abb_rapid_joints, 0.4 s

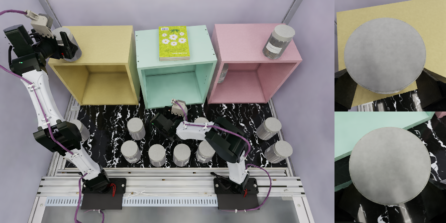R joints 55 113 66 -14 62 55, 343 -50 59, 85 -31 -42, -33 -94 3, 86. L joints 25 108 130 -44 39 13, 490 430 408, 92 -25 -29, -26 -97 1, 86. Camera -144 4 974, 49 1 -87, 0 -100 -1
T_ROB_R: MoveAbsJ [55.0,113.0,65.7,-14.0,61.7,55.1], vmax, fine, tool0;
T_ROB_R: g_MoveTo 86.4;
T_ROB_L: MoveAbsJ [25.4,108.3,130.2,-44.0,38.8,13.2], vmax, fine, tool0;
T_ROB_L: g_MoveTo 86.4;

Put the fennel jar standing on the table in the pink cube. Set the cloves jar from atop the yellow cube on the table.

T_ROB_R: MoveAbsJ [54.9,113.0,65.7,-13.7,61.4,55.1], vmax, fine, tool0;
T_ROB_R: g_MoveTo 83.1;
T_ROB_L: MoveAbsJ [25.4,108.3,130.2,-43.8,38.7,13.2], vmax, fine, tool0;
T_ROB_L: g_MoveTo 83.1;
